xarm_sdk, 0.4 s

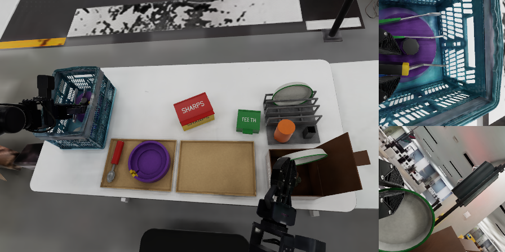R 319 -360 197, 96 -29 8, -17 -74 -65, 5. L 597 373 72, 54 -20 -82, -18 -98 11, 34. Camera 143 -205 858, 41 16 -90, 4 -99 -16
right.set_servo_cartesian([319.3, -359.8, 196.7, -83.1, -49.4, -111.8])
right.set_gripper_position(41)
left.set_servo_cartesian([596.8, 373.2, 72.0, 172.1, -34.1, -6.1])
left.set_gripper_position(299)

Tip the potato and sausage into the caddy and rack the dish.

right.set_servo_cartesian([319.3, -359.7, 196.7, -83.2, -49.3, -111.8])
right.set_gripper_position(0)
left.set_servo_cartesian([596.1, 373.7, 114.8, 172.1, -34.1, -6.1])
left.set_gripper_position(302)
